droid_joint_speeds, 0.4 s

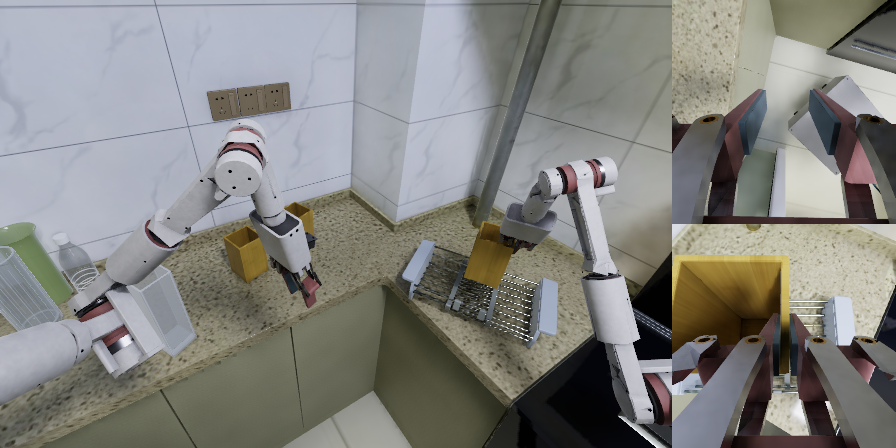R joints 151 -72 -104 -84 6 112 31, 721 -435 222, 48 -29 -83, -51 -86 0, 6. L joints -145 -95 145 -107 -50 123 -39, 516 65 280, 13 -14 -98, -70 -71 1, 39. Torso joints 601. Base. Head 0 36. Camera 107 1 730, 81 0 -58, 0 -100 0

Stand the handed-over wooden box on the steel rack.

[-0.11, -0.06, 0.04, 0.01, -0.09, -0.10, -0.03, 1.00, 0.00, 0.00, 0.00, 0.00, 0.00, 0.00, 0.00, 0.48, 0.000, 0.000, 0.000, 0.000, 0.00, 0.00]
